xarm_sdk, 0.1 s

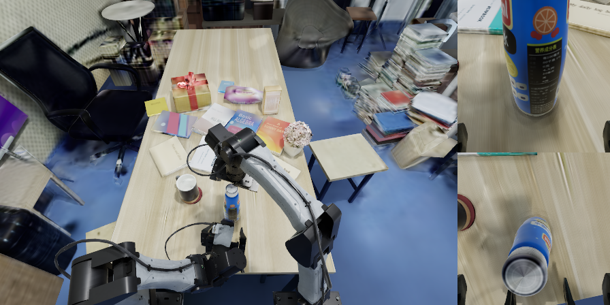R 311 -28 248, 25 0 -97, -29 -96 -7, 97. L 217 4 92, 90 -17 -40, -19 -98 0, 98. Camera -83 -16 877, 63 1 -78, 0 -100 -2
right.set_servo_cartesian([310.7, -28.5, 248.0, -175.7, -13.6, -17.7])
right.set_gripper_position(842)
left.set_servo_cartesian([217.2, 4.2, 91.8, -179.4, -66.3, -11.3])
left.set_gripper_position(850)

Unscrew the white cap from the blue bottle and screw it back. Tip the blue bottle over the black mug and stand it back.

right.set_servo_cartesian([300.4, -20.0, 242.2, -173.7, -12.0, -23.8])
right.set_gripper_position(848)
left.set_servo_cartesian([219.1, 3.9, 96.0, -179.4, -67.2, -10.5])
